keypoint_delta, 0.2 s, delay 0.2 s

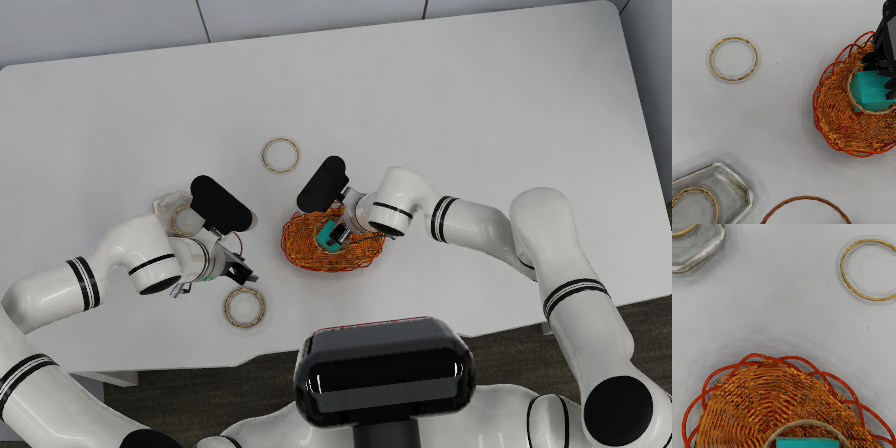R 11 1322 371, -20 96 20, 59 -5 81, 4. L -157 1204 275, 18 96 22, 79 -1 -62, 3. Camera 1366, 0 96 27, 100 0 0

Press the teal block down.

R504506505498500496493502488 L500500500496500503503500497
